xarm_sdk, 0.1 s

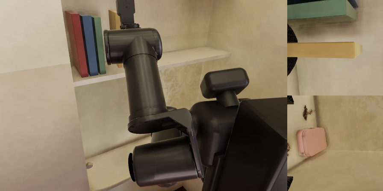R 262 -225 192, 95 13 -28, 13 -99 -2, 105. L 244 371 748, 97 17 -19, 17 -99 0, 18. Camera -509 377 914, 87 -12 -48, -14 -99 0
right.set_servo_cartesian([262.1, -224.9, 191.6, -175.4, -73.4, 3.2])
right.set_gripper_position(850)
left.set_servo_cartesian([244.4, 371.2, 747.6, -179.1, -79.1, 8.8])
left.set_gripper_position(147)

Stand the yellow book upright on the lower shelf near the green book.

left.set_servo_cartesian([273.4, 381.2, 734.4, -178.2, -78.4, 13.1])
left.set_gripper_position(0)
